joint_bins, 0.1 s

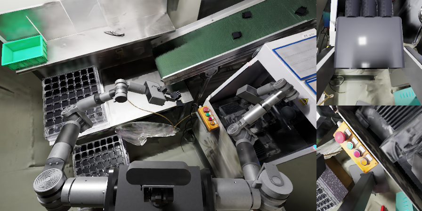R joints 150 -81 -50 -80 -18 131 -21, 532 -510 276, 18 23 -96, -33 -90 -27, 74. L joints -148 -80 157 -100 -68 52 -15, 482 -61 419, 6 -85 -53, -90 -27 34, 50. Camera 10 -6 1275, 44 2 -90, 1 -100 -2

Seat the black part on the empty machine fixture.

130 123 131 141 148 129 108 236 128 128 128 128 128 128 128 22
